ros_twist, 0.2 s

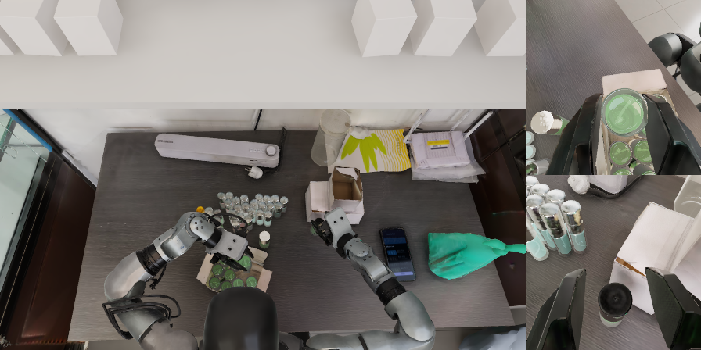R 338 -186 125, 73 44 -53, 51 -86 -1, 42. L 208 16 188, -38 -68 -63, -88 48 1, 29. Camera 53 -16 1038, 42 -1 -91, 0 -100 1

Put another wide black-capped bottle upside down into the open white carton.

right_twist: {linear: {x: -0.001, y: -0.002, z: -0.024}, angular: {x: 0.00, y: 0.00, z: 0.00}}
right_gripper: {position: 0.042}
left_twist: {linear: {x: -0.003, y: -0.002, z: -0.025}, angular: {x: -0.01, y: 0.00, z: 0.02}}
left_gripper: {position: 0.000}
